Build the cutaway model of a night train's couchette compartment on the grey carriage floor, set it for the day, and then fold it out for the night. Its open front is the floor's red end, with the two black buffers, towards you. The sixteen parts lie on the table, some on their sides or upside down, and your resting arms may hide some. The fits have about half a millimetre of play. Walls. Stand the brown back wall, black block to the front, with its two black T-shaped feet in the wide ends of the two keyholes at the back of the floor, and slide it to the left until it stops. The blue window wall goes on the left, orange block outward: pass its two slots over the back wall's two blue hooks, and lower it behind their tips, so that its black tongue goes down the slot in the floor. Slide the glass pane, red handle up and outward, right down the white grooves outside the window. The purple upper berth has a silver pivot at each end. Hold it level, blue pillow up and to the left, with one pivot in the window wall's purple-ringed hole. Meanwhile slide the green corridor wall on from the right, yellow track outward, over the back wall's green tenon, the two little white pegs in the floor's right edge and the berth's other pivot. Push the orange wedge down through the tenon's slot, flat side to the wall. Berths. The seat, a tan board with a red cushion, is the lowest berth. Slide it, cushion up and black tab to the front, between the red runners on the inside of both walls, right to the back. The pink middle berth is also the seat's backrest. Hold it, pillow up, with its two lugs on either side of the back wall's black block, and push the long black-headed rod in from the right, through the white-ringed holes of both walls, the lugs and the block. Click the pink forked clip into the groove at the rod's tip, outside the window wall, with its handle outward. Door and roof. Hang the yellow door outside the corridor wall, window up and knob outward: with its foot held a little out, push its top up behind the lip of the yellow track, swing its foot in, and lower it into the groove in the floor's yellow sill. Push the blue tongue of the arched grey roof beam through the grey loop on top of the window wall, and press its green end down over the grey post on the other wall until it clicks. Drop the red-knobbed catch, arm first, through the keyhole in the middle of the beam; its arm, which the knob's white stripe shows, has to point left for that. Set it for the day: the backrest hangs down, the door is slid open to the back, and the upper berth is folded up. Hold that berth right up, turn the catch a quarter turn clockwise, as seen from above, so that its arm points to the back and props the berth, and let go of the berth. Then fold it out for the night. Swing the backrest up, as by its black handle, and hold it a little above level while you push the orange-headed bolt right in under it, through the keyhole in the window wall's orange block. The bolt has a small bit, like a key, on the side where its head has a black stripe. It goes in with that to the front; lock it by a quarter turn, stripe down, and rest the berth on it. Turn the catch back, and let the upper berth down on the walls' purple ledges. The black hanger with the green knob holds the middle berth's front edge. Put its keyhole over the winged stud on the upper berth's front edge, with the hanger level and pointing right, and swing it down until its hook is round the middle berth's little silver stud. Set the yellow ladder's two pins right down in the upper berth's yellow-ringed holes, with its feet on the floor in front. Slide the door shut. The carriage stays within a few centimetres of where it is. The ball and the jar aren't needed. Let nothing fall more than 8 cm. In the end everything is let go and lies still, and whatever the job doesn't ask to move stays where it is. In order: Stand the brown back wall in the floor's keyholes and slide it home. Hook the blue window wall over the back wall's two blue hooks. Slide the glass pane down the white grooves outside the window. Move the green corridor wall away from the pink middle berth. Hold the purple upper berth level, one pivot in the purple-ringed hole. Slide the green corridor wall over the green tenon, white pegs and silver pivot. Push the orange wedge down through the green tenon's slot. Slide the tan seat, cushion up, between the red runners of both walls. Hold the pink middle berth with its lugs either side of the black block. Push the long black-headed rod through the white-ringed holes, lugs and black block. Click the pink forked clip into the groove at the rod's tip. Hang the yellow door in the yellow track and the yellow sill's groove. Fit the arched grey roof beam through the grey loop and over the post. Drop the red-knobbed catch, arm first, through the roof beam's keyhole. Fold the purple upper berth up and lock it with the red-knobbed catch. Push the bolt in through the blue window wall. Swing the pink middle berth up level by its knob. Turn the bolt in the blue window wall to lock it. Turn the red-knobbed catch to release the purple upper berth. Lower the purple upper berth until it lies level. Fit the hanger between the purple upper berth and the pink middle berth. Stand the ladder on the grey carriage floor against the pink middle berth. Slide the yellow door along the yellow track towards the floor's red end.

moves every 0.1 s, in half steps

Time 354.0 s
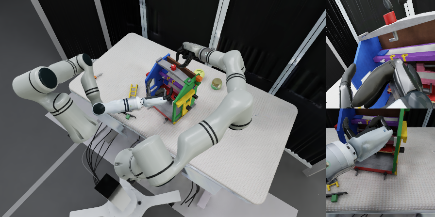C556 R516667425424561479473499596030e550619327 L497691414516504599591538484095e413657413

L502514502508498505500
L500512504508498505500
L500508502508498505500
L500506502506498503500
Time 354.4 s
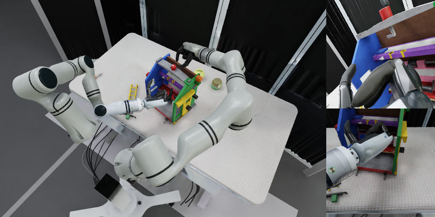C556 R517668425424561479473500596030e550619327 L497694414515499599590541487095e414658412

L501508506508498503500
L500506504506500503500
hold
hold
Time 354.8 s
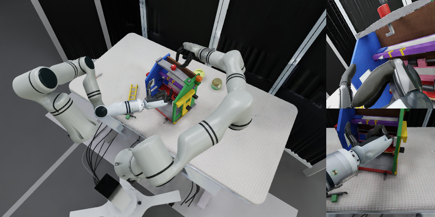C556 R517668425424561479473500596030e550619327 L497695414515497599589543488095e414659412

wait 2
R490508497
R482514494
R486510495
R494506497
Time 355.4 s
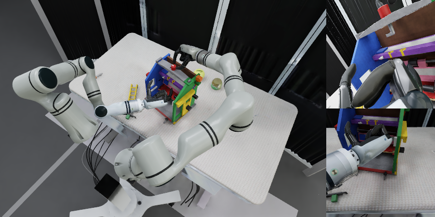C556 R513670424424561478473500596030e551619326 L497695415515497599590543488095e414658412

R494506497
R492508497
R492506499
R492506497
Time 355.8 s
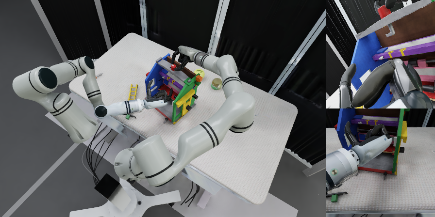C556 R511671424424561479473500596030e551620326 L497695415515497599590543488095e414658412

R494506497
R498502500
R500500500
hold
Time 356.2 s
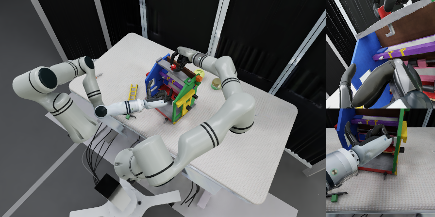C556 R510672423424561479473500596030e552620326 L497695415515497599590543488095e414658412

hold
R502498500500500500466
R502498500500500500466
R502500502500500500485
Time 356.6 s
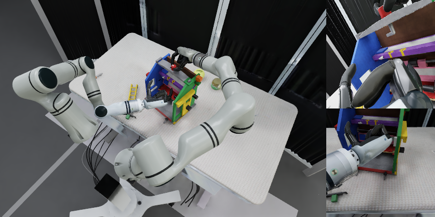C556 R511672423424561479473500596020e552620325 L497695415515497599590543488095e414658412

R500500502500500500485
R500498502500500500485
R500498500
R500500500
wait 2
L503496512
L506492523
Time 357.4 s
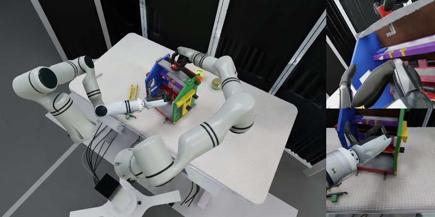C556 R511672423424561478473500596020e552620326 L497694417515497599589543488095e414657413

L509488533
L511486535500498500500
L507480527
L505476515
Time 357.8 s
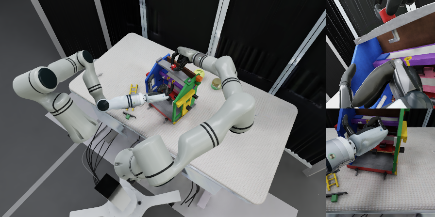C556 R511672423424561478473500596020e552620326 L498691421514497599589543489095e414653415

L504472504
L504470504
L507472509
L511472511
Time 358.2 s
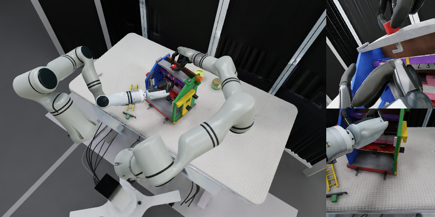C556 R511672423424561478473500596020e552620326 L499686423514497599589543489095e414648417

L513476513
L515480514
L513486513
L513490509
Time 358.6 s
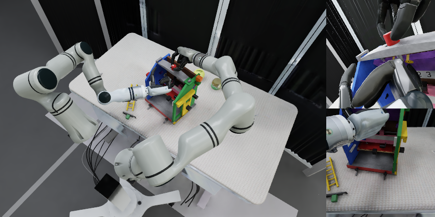C556 R511672423424561478473500596020e552620326 L501683425514497599589543489095e414645418

L511494509
L511494511e494496503
L509494511
L507496511
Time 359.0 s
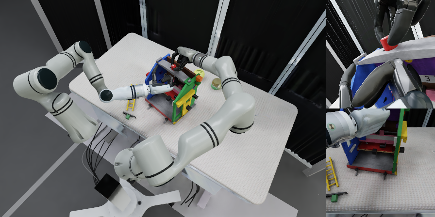C556 R511672423424561478473500596020e552620326 L503682427514497599589543488095e414645418

L505498507
L504498502
hold
hold
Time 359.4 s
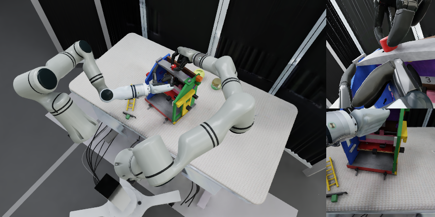C556 R511672423424561478473500596020e552618325 L504682427514497599589543489095e414644419

R500500500500512500490
R500500500500522500490
R504500500500530498490
R504500500500534498490
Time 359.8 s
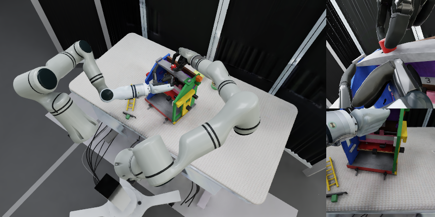C556 R510672423420560492490500600020e552612322 L504682427514497599590543489095e414644419

R504498500500534496490
R504498500500534498490
R502498500500534498490
R502498500500536498490
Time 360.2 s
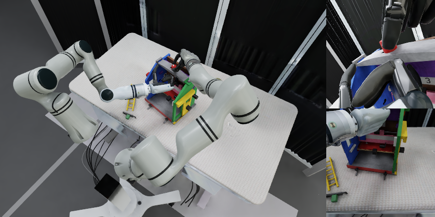C556 R511672423421560512516500599020e545599324 L504682427514497599590543489096e414644419

R502498500500536498490
R502498502500536498490
R500498502500536498490
R498500502500536498490
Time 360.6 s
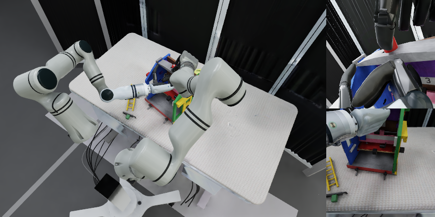C556 R511672423429561535544500590020e533591332 L504682427514497599590543489096e414644419

R498500500500536500490
R498500500500536500490
R498500500500534500490
R498500500500534500490
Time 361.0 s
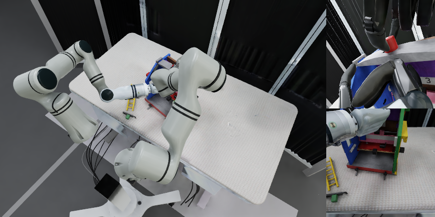C556 R511672423438561550563500578020e524590339 L504682427514497599590543489096e414644419

R498498502500536500490
R496500502500536500490
R496500500500536500490
R496500500500536500490
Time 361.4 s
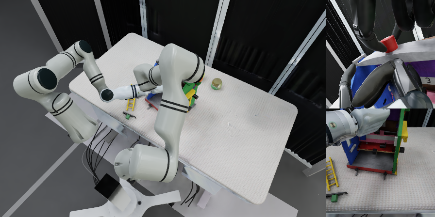C556 R511672424453561564581500559020e512592346 L504682427514497599590543489096e414644419

R496500500500536500490
R496500500500534500490
R496500500498534500490
R496500500498534500490
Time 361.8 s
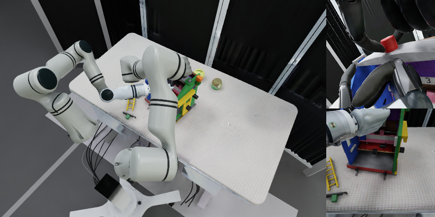C556 R512672424471561574593501536020e502596351 L504682427514497599590543489096e414644419

R496500500500524500490
R496500500500514500490
R496500500
R496500500
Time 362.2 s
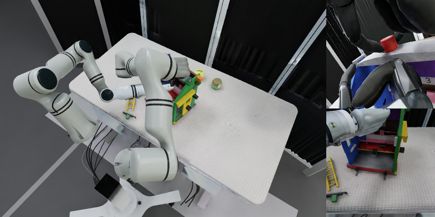C556 R511672423479561576596501527020e497599353 L504682427514497599590543489096e414644418

hold
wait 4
L496502496
L493502491
L491504489
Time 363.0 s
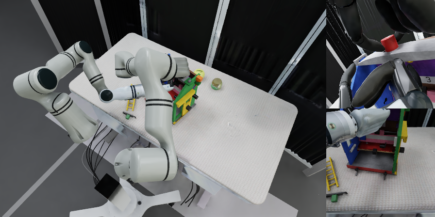C556 R511672423478561576596501527020e497599353 L503682426514497599590543489096e414645418

L491506491
L491506491
L495504493
L498502496
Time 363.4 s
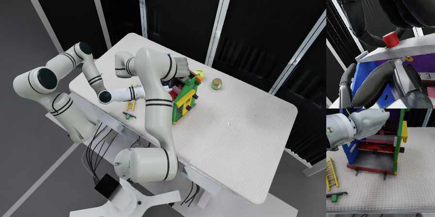C556 R511672423478561576596501527020e497599353 L502683425514497599590543489096e414646418

hold
hold
R500500502500498500520
R500500502500498500520
R500500500500500500515
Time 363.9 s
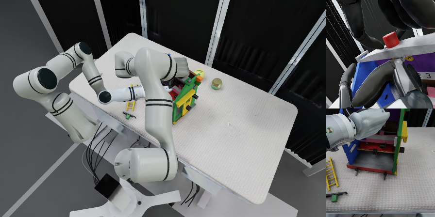C556 R511672424478561576596501528027e497599353 L502683425514497599590543489096e414646418

R502498500500500498505
hold
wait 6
R503492494 L497502492
R503484488 L495504485
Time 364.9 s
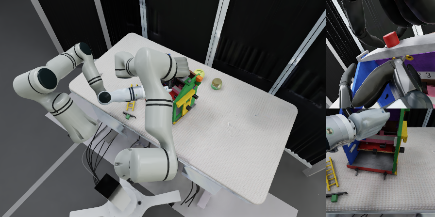C556 R511671423478562576596500528028e498598352 L501683424514497599590543489096e414647418

R516472478 L493510469
R525464468500500504500 L488512461500502502500
R548470467499500506500 L487512467497506508500
R561482468499496508500 L488508483497506510500
